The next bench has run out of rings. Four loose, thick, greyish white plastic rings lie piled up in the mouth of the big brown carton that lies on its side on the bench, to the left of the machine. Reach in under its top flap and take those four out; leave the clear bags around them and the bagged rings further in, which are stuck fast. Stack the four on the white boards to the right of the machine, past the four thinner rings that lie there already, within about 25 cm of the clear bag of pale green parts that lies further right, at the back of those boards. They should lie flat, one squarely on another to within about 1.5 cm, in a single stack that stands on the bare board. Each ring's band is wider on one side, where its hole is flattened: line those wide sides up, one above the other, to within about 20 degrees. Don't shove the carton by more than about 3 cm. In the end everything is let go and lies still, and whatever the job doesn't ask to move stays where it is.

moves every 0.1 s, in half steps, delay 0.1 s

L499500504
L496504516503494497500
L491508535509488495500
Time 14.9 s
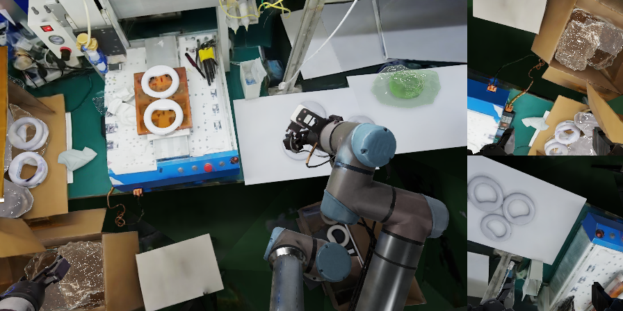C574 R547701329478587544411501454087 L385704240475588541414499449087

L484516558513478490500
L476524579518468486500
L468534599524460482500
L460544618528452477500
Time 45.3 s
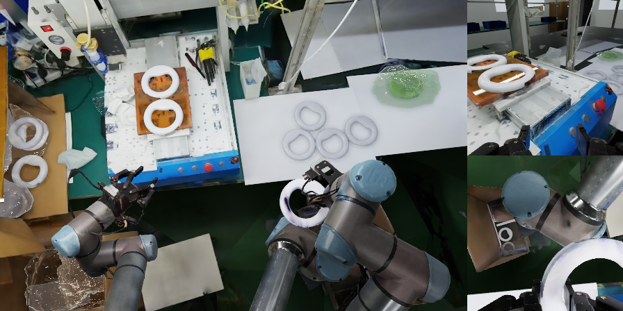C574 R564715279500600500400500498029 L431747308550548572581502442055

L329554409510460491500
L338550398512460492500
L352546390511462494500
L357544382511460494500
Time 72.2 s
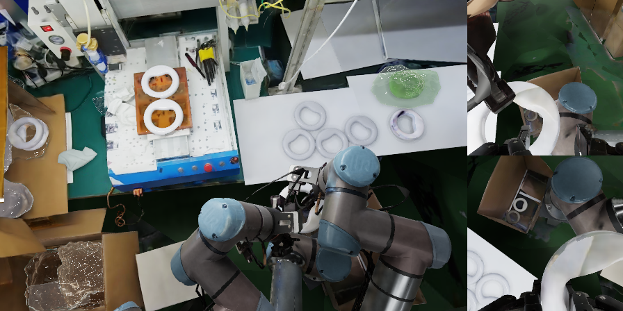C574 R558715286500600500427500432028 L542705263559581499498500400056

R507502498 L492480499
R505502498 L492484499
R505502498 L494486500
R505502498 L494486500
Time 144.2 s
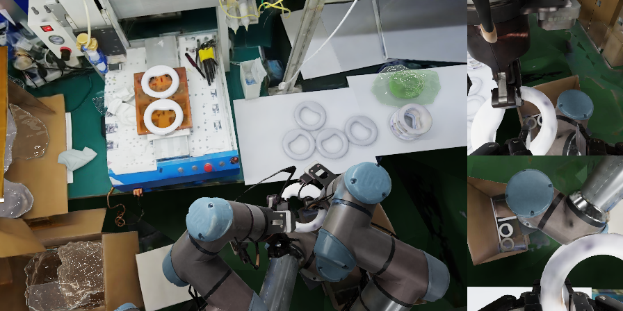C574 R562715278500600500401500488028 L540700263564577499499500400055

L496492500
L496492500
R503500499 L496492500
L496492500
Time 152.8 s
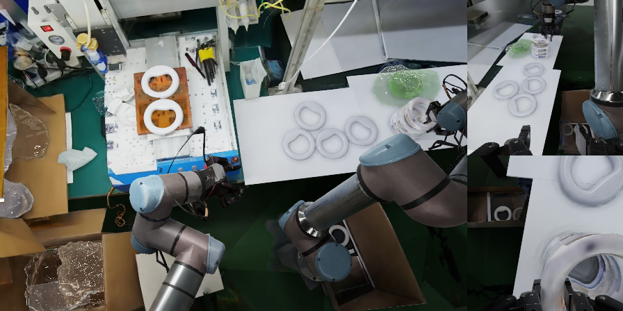C574 R689779361501600499472501596028 L509717299569567526534501406055

R496528499
R496524500
R496518500
R496512500
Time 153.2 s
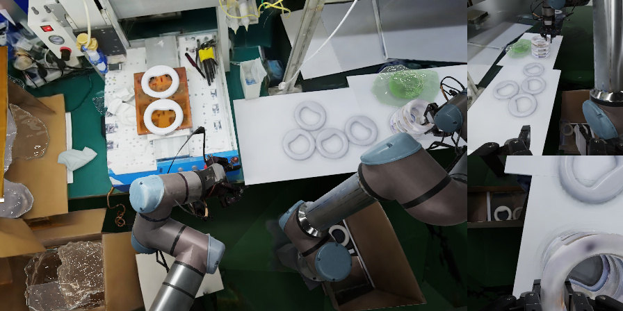C574 R689782360501600499473501596028 L509717299569567526534501406055

R496506500500500500540
R496504499500500500540
R496502499500500500540
R498500499500500500540
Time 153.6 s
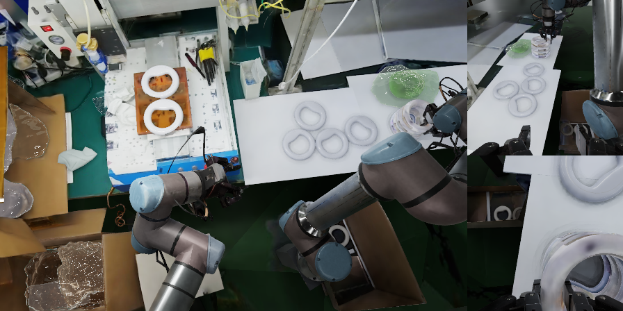C574 R688783360501600499473501596029 L509717299569567526534501406055

R498500499500500500540
R498500499500500500540
R498492499500500500525
R498484499500500500520
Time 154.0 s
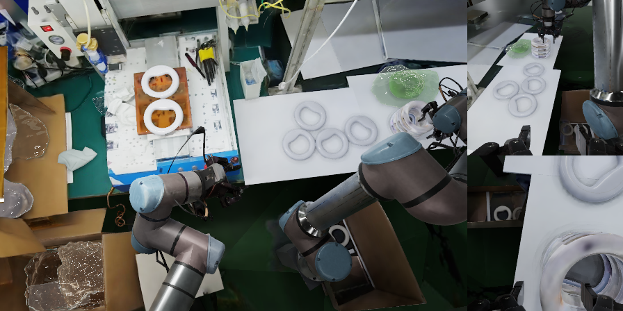C574 R688783360501600499473501596068 L509717299569567526534501406055

R498474499500500500519
R498466499500500500508
R499458502
R499458502
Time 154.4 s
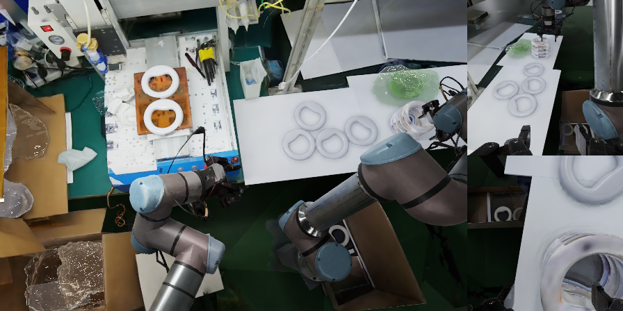C574 R688781360501600499473501596087 L509717299569567526534501406055

R499456502
R499456502
R500456500
R500456500
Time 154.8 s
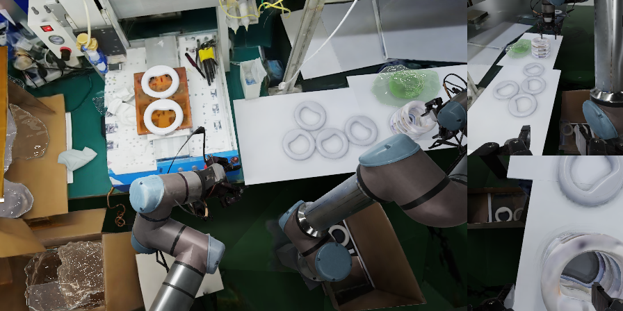C574 R688777360501600499473501596087 L509717299569567526534501406055

R498464499
R498474499
R498482499
R500488500
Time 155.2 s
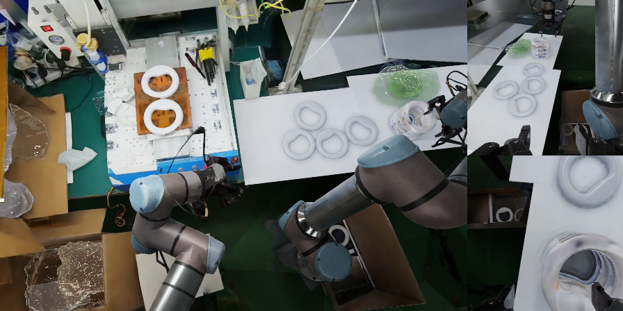C574 R688773360501600499473501596087 L509717299569567526534501406055

R499492502
R499494502
R499496502
hold
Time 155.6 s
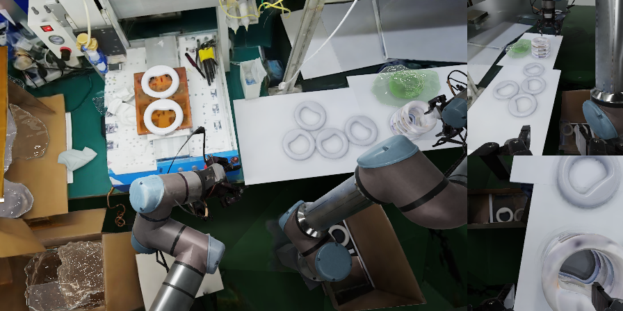C574 R688772360501600499473501596087 L509717299569567526534501406055

hold
R507484503
R530448512
R554402517
R571362521
R577348517
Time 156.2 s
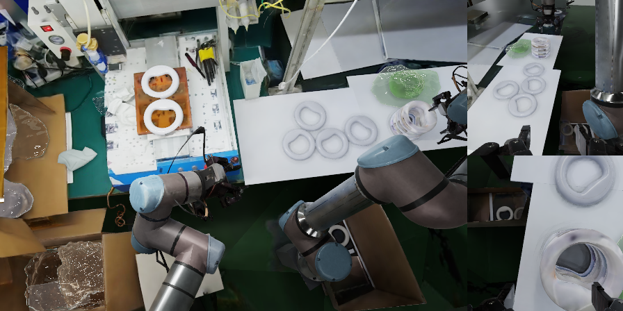C574 R691766362501600499473501596087 L509717299569567526534501406055

R564364512
R545404507
R527442502
R515472500
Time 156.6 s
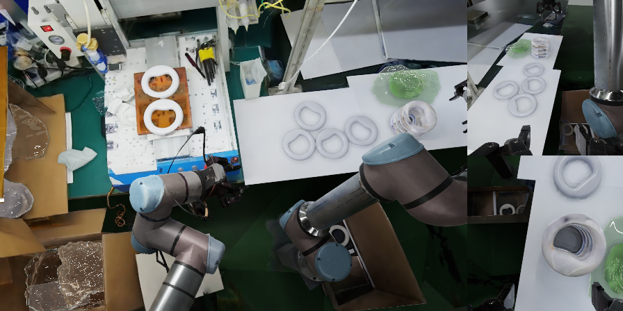C574 R699750364501600499473501596087 L509717299569567526534501406055

R509488499
R505498498
R503504499
R501508498
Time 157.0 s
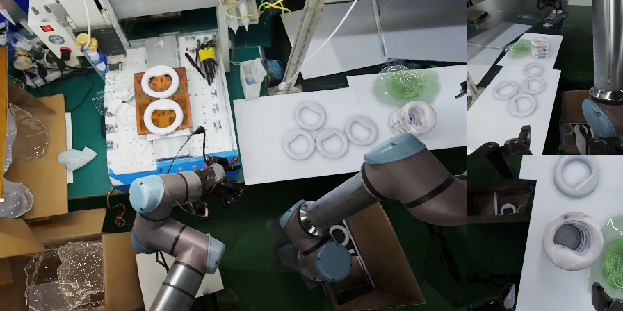C574 R700746364501600499473501596087 L509717299569567526534501406055

R498510499
R498510499
R498510499
R498510499
R498510499
R496510499
R496510499
R496508499
R498506499
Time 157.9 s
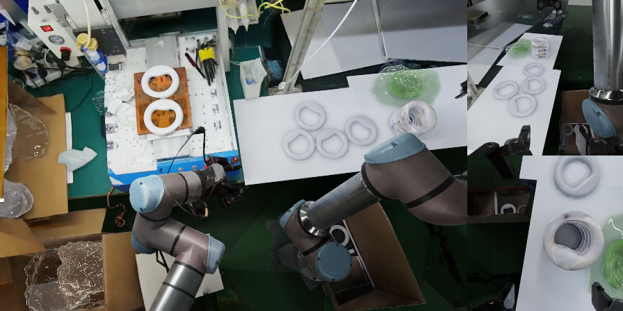C574 R701747364501600499473501596087 L509717299569567526534501406055

hold
hold
hold
hold
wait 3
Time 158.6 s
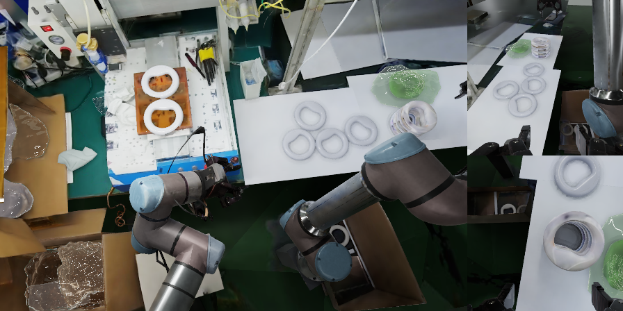C574 R700747364501600499473501596087 L509717299569567526534501406055

hold
hold
hold
hold
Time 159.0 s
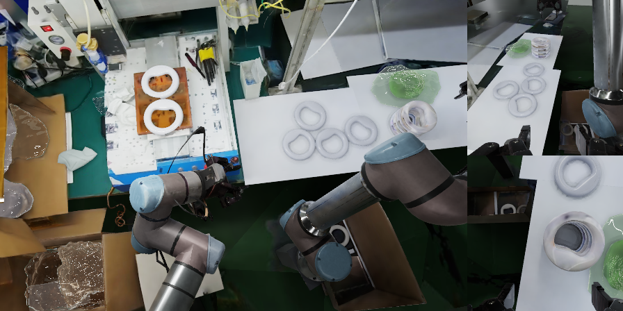C574 R700747364501600499473501596087 L509717299569567526534501406055

hold
hold
hold
hold
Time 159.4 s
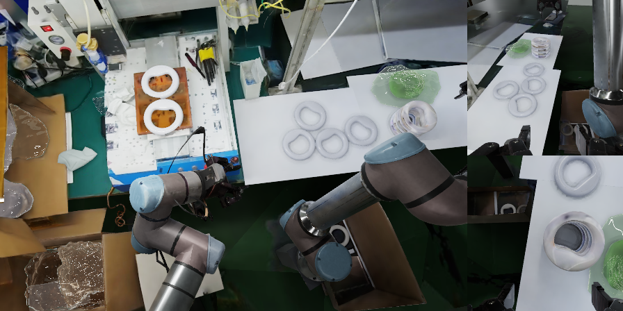C574 R700747364501600499473501596087 L509717299569567526534501406055

done
